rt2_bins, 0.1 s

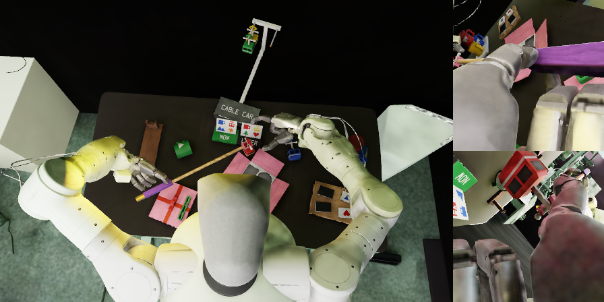R 489 -93 147, -32 74 -59, -93 -36 5, 95, tips -45 -43 203, -47 -153 202, -15 -76 100, 4 -80 92, 22 -87 79. L 300 233 163, -50 -86 -9, 2 9 -100, 17, tips -31 91 192, -31 116 192, -12 79 98, 5 80 91, 25 86 80. Camera 5 4 1310, 34 2 -94, 4 -100 -1

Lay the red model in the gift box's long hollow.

0 123 131 125 126 124 136 0 128 128 128 128 128 128 128 128 128 128 128 128 128 128 128 128 128 128 128 128 128 255 128 128 128 128 128 128 128 128 128 128 128 128 128 128 128
